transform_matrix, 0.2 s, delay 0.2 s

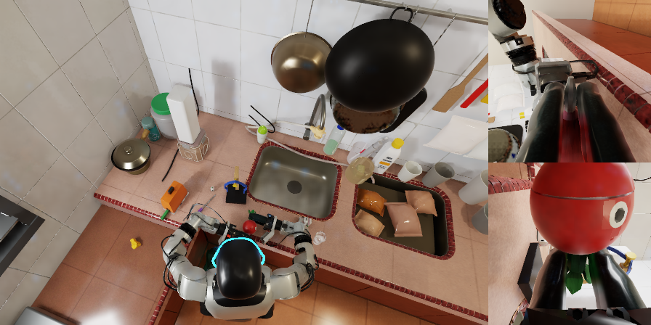R 288 -54 84, 31 95 5, -4 -4 100, 17. L 198 -35 82, -23 -92 -32, 11 31 -95, 10. Camera -105 -2 1131, 54 -2 -84, -1 -100 2
right matrix: -0.950 -0.042 0.309 0.288 0.311 -0.043 0.950 -0.054 -0.027 0.998 0.054 0.084; gripper: 0.017
left matrix: -0.967 0.105 -0.233 0.198 0.254 0.308 -0.917 -0.035 -0.025 -0.946 -0.324 0.082; gripper: 0.010

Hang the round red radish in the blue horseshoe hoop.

right matrix: -0.951 -0.043 0.305 0.287 0.307 -0.045 0.951 -0.053 -0.027 0.998 0.056 0.084; gripper: 0.000
left matrix: -0.969 0.104 -0.224 0.183 0.246 0.308 -0.919 -0.032 -0.026 -0.946 -0.324 0.081; gripper: 0.000
